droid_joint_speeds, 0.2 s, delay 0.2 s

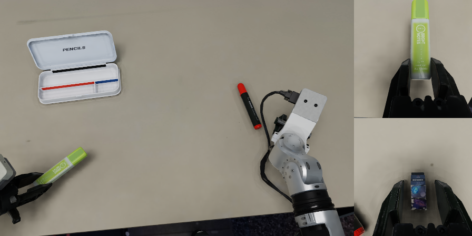R joints -31 -36 10 21 62 30 -41, 386 -307 15, 71 -40 -58, -50 -87 0, 39. L joints 5 75 0 5 -47 9 -55, 255 244 58, 51 -63 -59, -76 -65 3, 24. Camera 89 -20 665, 44 -2 -90, -4 -100 0

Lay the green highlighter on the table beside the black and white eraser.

[-0.02, -0.05, -0.10, -0.21, 0.11, 0.21, -0.17, 0.53, 0.01, 0.00, 0.00, -0.01, 0.00, 0.00, 0.00, 1.00]
